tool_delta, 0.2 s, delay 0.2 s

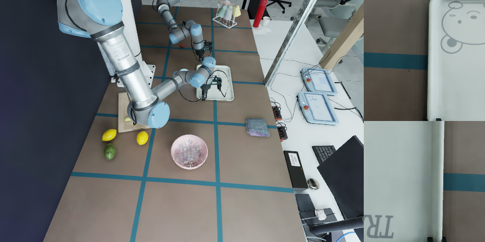R 164 992 886, 0 100 0, -6 0 -100, 13. L 183 989 1251, 27 96 -1, -6 0 -100, 13. Camera 1013, 1 82 57, 100 -1 0

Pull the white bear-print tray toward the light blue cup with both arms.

R488494502500500501490 L493495498500500501491
